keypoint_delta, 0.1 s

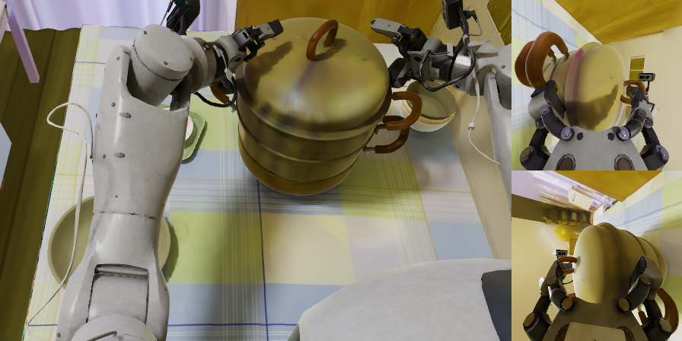R 272 584 654, -73 35 59, 47 88 6, 121. L 57 586 623, 61 44 66, 52 -85 9, 121. Camera 852, 8 83 55, 100 -10 0

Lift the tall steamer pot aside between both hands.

R488497495498484489488487507 L514498496505487491509490509
